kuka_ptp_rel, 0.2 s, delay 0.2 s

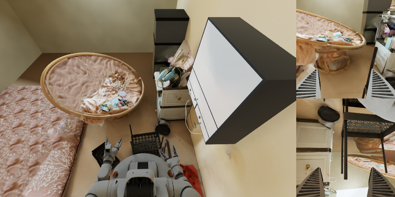R joints -139 -41 17 -152 -155 -8 16, 319 -202 524, 91 25 -33, -26 96 0, 118. L joints 107 -1 -6 -167 -3 43 -4, 402 253 551, 92 0 -39, 0 -100 0, 119. Camera -63 -28 1652, 65 -1 -76, -1 -100 1

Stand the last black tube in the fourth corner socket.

END
